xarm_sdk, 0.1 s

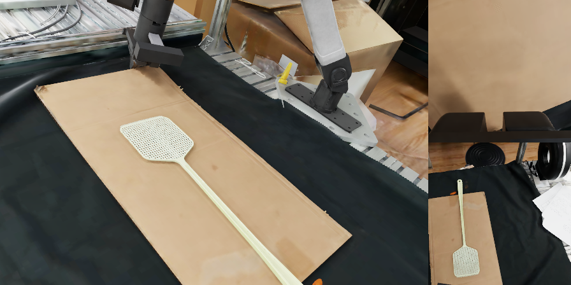R 334 -337 20, 11 -11 -99, 92 -37 14, 0. Camera 797 283 445, -64 -46 -62, -70 67 23
arm.set_servo_cartesian([333.8, -336.8, 20.3, 171.9, 3.3, 67.4])
arm.set_gripper_position(0)

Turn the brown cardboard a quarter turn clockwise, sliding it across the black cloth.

arm.set_servo_cartesian([336.5, -340.7, 18.0, 170.9, 3.8, 67.6])
